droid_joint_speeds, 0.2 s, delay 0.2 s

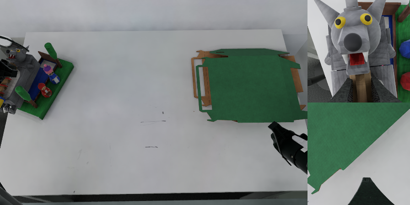R joints -16 49 -37 18 50 20, 220 -303 178, 63 9 -77, -53 -68 -51, 0. L joints 29 111 -93 -31 61 61, 442 445 144, 46 -16 -87, -32 -95 0, 19. Camera 4 -3 850, 42 1 -91, 0 -100 -1

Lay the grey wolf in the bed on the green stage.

[-0.04, 0.03, -0.03, 0.03, 0.04, -0.07, 1.00, -0.06, 0.07, -0.09, 0.04, 0.01, -0.07, 1.00]
